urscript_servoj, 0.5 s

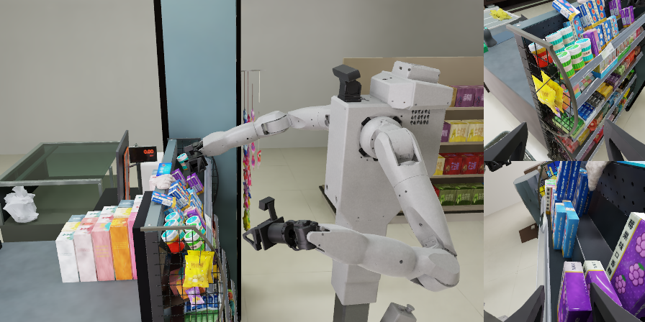R joints -67 -55 84 51 -76 -2 85, 686 -364 99, 8 97 -22, 93 -16 -34, 39. L joints -10 48 25 -109 33 32 63, 519 403 200, 58 -74 -34, -79 -62 1, 65. Torso joints -63. Base. Camera 689 1532 846, -11 -93 -34, -99 12 0
servoj([-1.1741, -0.9582, 1.4697, 0.8907, -1.3300, -0.0408, 1.4902]) # right
rq_move(145) # right
servoj([-0.1702, 0.8318, 0.4414, -1.8978, 0.5715, 0.5571, 1.0918]) # left
rq_move(72) # left
set_torso([-0.063])
set_base([0.000, 0.000, 0.0000])

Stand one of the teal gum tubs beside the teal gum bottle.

servoj([-1.2137, -0.9851, 1.4606, 0.9512, -1.3257, -0.0867, 1.4832]) # right
rq_move(144) # right
rq_move(68) # left
set_base([0.000, 0.000, 0.0017])
